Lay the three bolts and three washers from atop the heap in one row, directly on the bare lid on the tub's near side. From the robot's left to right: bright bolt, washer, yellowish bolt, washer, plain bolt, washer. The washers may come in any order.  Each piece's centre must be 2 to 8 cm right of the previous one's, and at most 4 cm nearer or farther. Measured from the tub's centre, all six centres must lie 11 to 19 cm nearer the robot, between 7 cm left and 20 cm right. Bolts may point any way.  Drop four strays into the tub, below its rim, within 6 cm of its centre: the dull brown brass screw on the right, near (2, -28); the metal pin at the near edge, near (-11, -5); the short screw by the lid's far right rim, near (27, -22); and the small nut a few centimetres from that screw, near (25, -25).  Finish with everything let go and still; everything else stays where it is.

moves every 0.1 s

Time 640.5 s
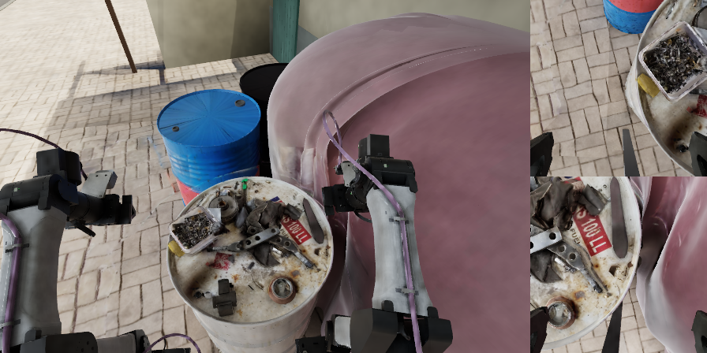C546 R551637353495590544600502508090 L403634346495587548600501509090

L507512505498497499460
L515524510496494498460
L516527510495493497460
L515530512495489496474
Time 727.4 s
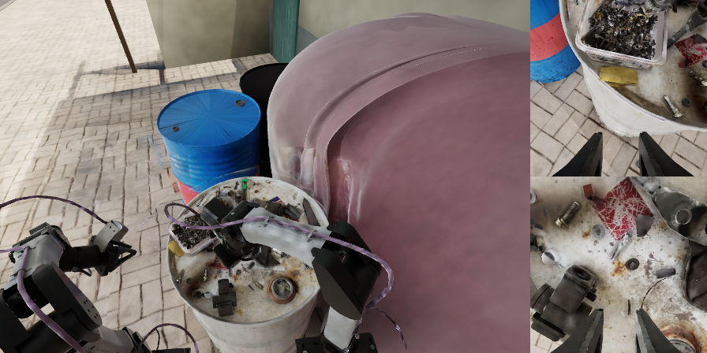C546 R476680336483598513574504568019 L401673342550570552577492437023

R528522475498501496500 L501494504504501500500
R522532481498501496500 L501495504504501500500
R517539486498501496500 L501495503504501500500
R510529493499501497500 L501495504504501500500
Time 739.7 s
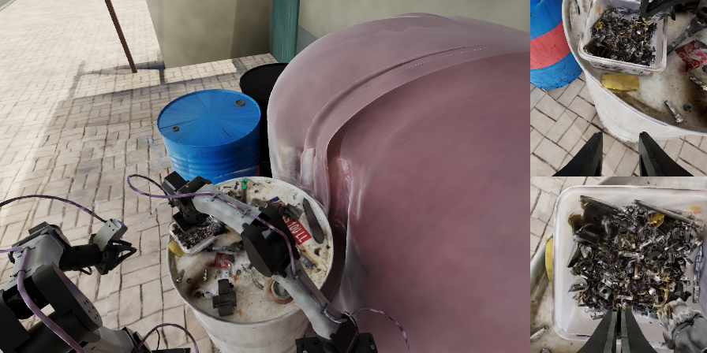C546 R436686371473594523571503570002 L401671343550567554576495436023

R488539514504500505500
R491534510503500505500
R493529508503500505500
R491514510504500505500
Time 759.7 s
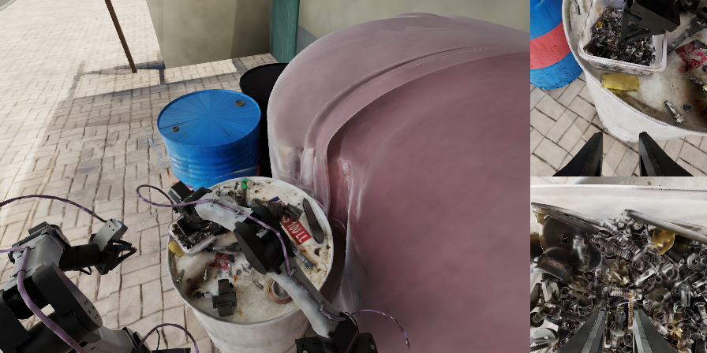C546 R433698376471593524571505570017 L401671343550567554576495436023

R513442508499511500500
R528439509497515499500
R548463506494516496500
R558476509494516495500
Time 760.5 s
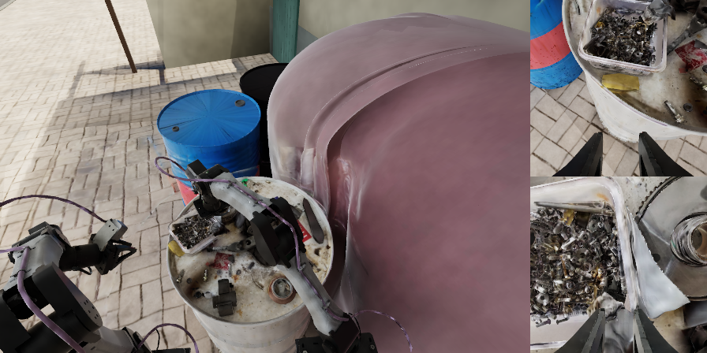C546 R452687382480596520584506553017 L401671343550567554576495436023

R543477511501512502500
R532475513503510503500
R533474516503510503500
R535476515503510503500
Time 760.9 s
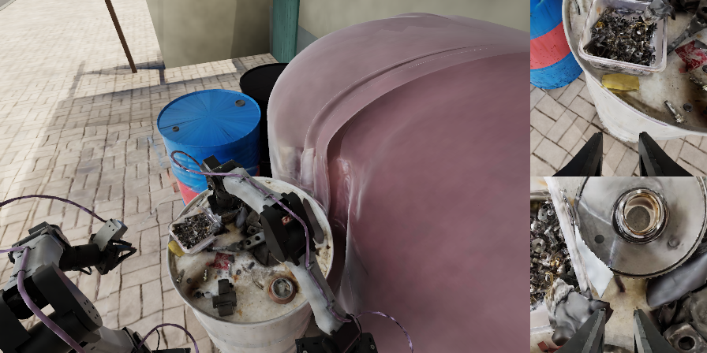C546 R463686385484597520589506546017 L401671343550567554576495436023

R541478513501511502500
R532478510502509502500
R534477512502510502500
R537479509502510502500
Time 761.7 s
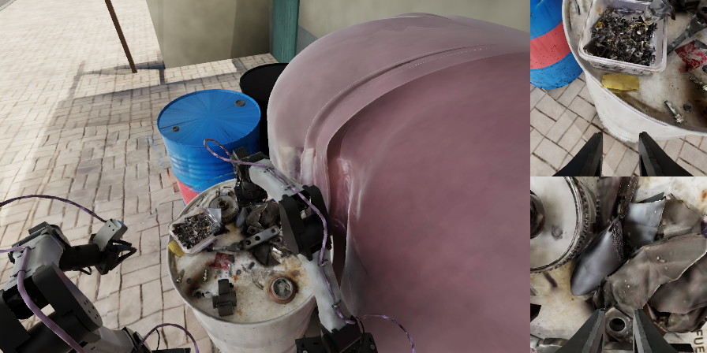C546 R485686392489598519596505529017 L401671343550567554576495436023

R542481509500510501500
R534481505500508501500
R537481504500509501500
R538481504500509500500
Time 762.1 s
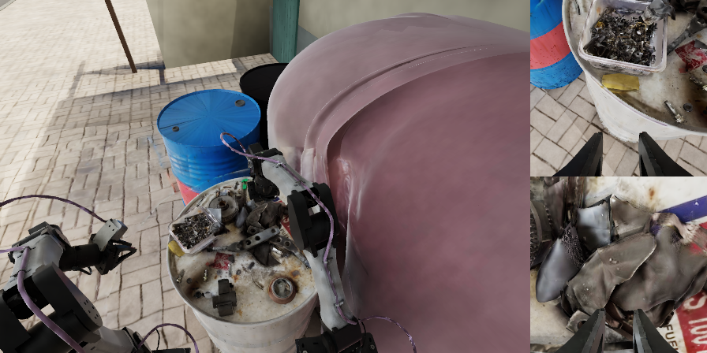C546 R496686396491598518598505520017 L401671343550567554576495436023

R542481504499510500500
R533481503500507500500
R536480505500508500500
R537480506500508500500
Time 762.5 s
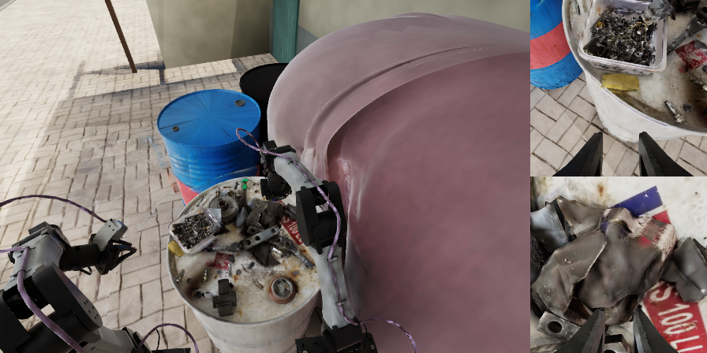C546 R507686398494599516599504511017 L401671343550567554576495436023

R542480509500509500500
R532483507500507500500
R535489506499507500500
R536496506497507499500
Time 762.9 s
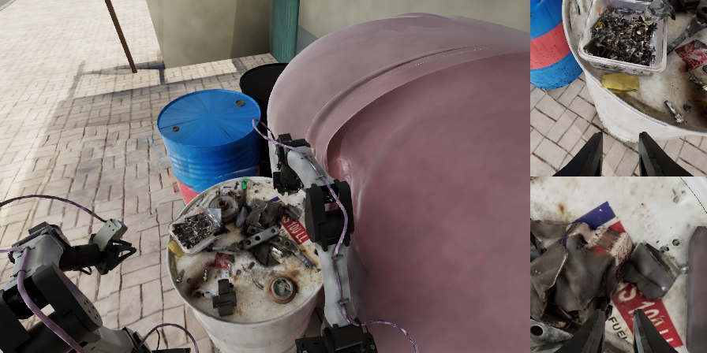C546 R518682402495598517600504502017 L401671343550567554576495436023

R541499507496508499500
R532499505497507499500
R528509506496508499500
R522518509496508499500
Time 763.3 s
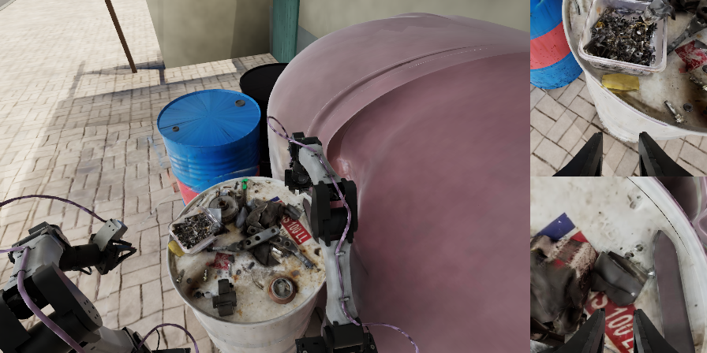C546 R528685405497599514600504495017 L401671343550567554576495436023

R519524513496509498500
R515519509497507499500
R513514508498508499500
R509509508500507499500
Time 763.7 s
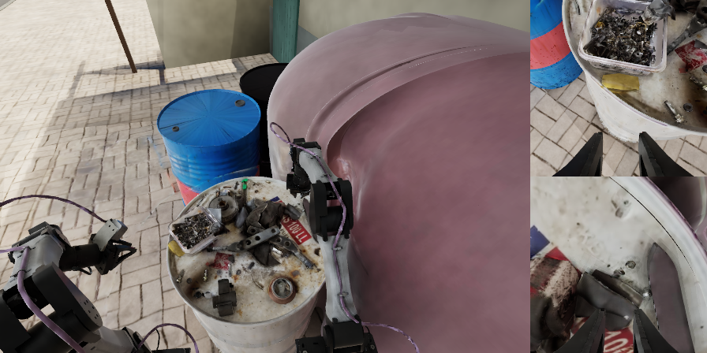C546 R530694408498600510599503490017 L401671343550567554576495436023

R506508510501507499500
R506510508500507499500
R506508508501506498500
R506505508501506498500
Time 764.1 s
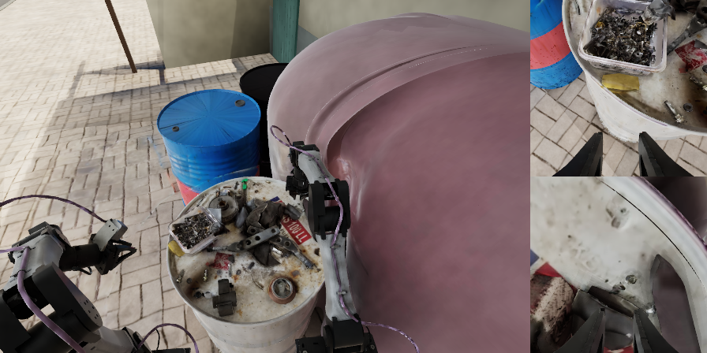C546 R530699409498600508599503487017 L401671343550567554576495436023

R506502508502505498500
R506502508502505498500
R506503506501505498500
R505503507501505498500
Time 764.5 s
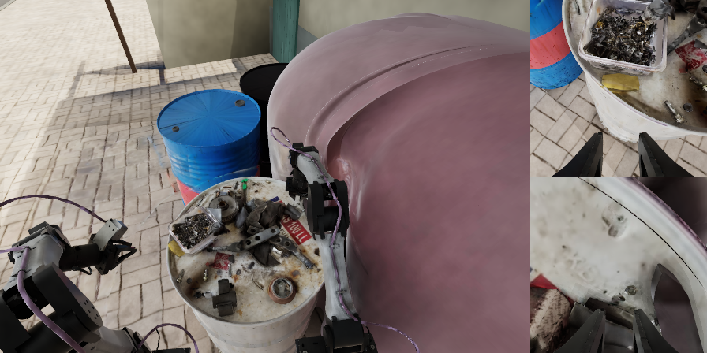C546 R530702410499600508599502484017 L401671343550567554576495436023

R505500506502504498500
R506497504502504498500
R506495503502503498500
R506495502501503499500
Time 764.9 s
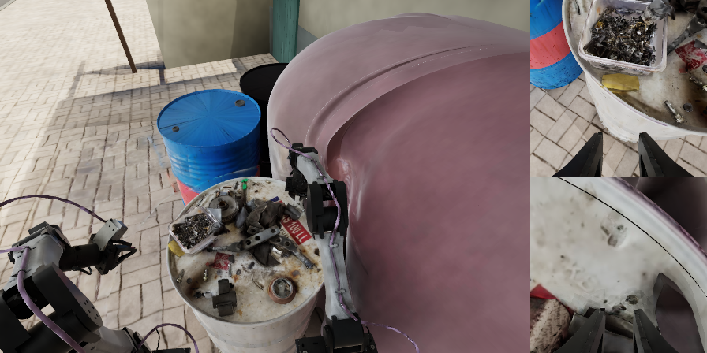C546 R531703412499600509599502483017 L401671343550567554576495436023

R506495501501503499500
R506495501501503499500
R505495501
R505495501
R505495500
R505495500
R505495500
R505495500
R505495500
R505495500
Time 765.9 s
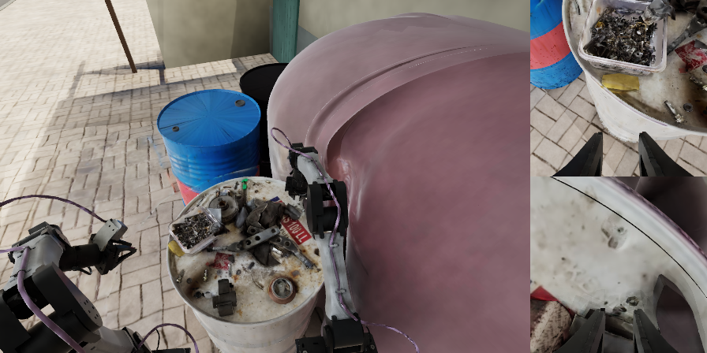C546 R530703412499600509598502483017 L401671343550567554576495436023

R505496499
R505495499
R505496499
R505495500
R505495500
R505495500
R505495500
R505495500
R504495500
R504495500
R503495500
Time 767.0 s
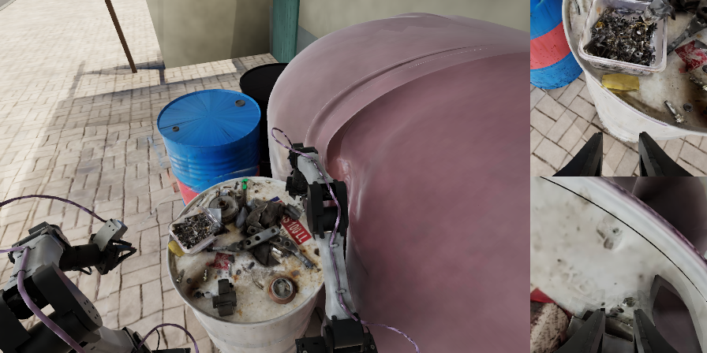C546 R531703412500600509598502482017 L401671343550567554576495436023

R502495499
R502495499
R502495499
R503498499499504499500
R504501498499508498500
R505503498499511498500
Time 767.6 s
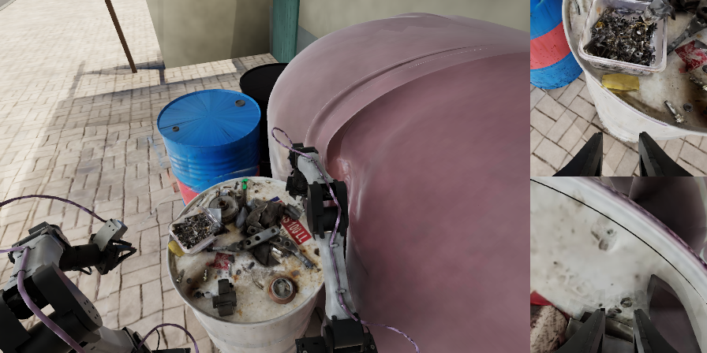C546 R532703412501600509597501478017 L401671343550567554576495436023

R505505499499511498500
R503508498498508499500
R502511497497505499500
R502511497497503499500
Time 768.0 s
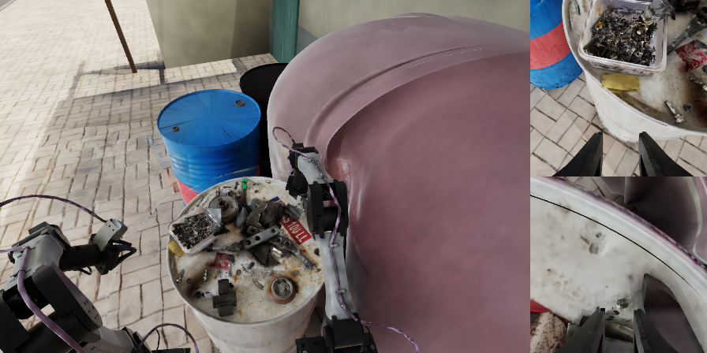C546 R533703412503600509596500470017 L401671343550567554576495436023

R501513496496501499500
R501515496496501499500
R501513497496500499500
R501513497496500499500
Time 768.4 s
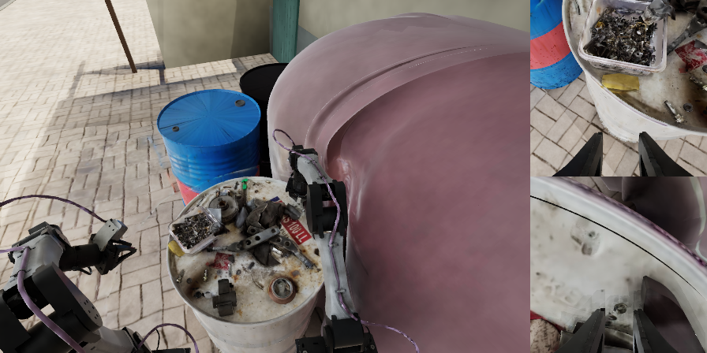C546 R533705411503600507595499470017 L401671343550567554576495436023

R501513497497500500500
R501510497
R500512496497500500500
R501514495496500499500
R501514495496500500500
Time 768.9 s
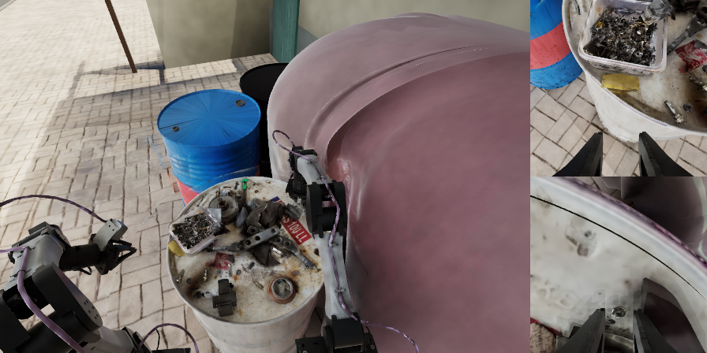C546 R533707411503600506595499470017 L401671343550567554576495436023

R501517494495500500500
R500518494495500499500
R501516495496500499500
R501516495496500499500
